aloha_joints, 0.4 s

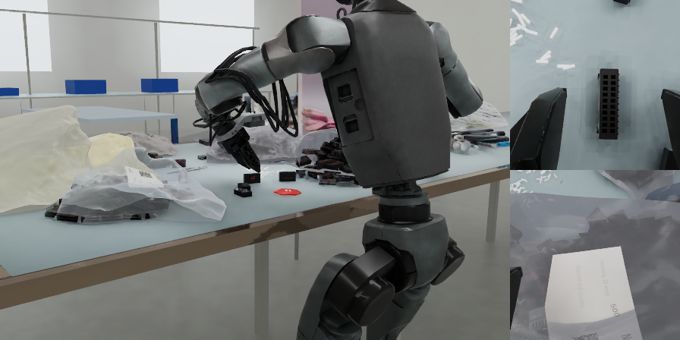R joints -9 -47 -48 -39 7 81 76, 243 -272 184, 73 33 -60, 40 -92 -2, 82. L joints -71 41 -60 26 -16 13 -71, 301 42 38, -15 -55 -82, -97 23 2, 47. Camera -640 752 242, 78 -60 -18, -61 -79 0
[-1.243, 0.715, -1.044, 0.462, -0.287, 0.222, -1.247, 0.58, -0.157, -0.816, -0.836, -0.680, 0.126, 1.405, 1.334, 1.00]

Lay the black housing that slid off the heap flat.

[-1.228, 0.674, -1.054, 0.574, -0.268, 0.132, -1.240, 0.43, -0.157, -0.816, -0.836, -0.680, 0.126, 1.405, 1.334, 1.00]
